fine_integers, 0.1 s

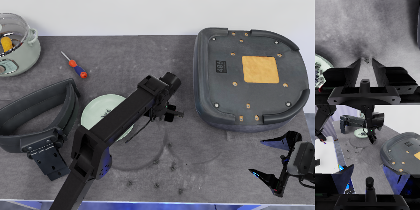R 228 -274 183, 42 71 -57, 86 -50 1, 87. L 432 -3 17, 16 -4 -99, -26 -97 0, 34. Camera 11 -17 850, 49 3 -87, 2 -100 -2
22811,-27439,18261,-21147,-12179,-11102,8741,43211,-300,1720,30818,-4056,2566,3387

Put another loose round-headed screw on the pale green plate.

22822,-27467,18268,-21159,-12180,-11110,8776,43213,-381,1503,30787,-4084,2668,0
